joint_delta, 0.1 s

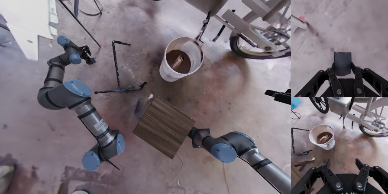R joints -72 -55 -112 -78 81 17, 378 -483 607, 46 -1 -89, -1 -100 0, 88. L joints -65 -162 -46 -62 90 91, 828 654 39, 0 -1 -100, -92 -40 1, 60. Camera 364 79 941, 4 -2 -100, -4 -100 2

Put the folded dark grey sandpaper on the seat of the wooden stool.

L507644280577500507475
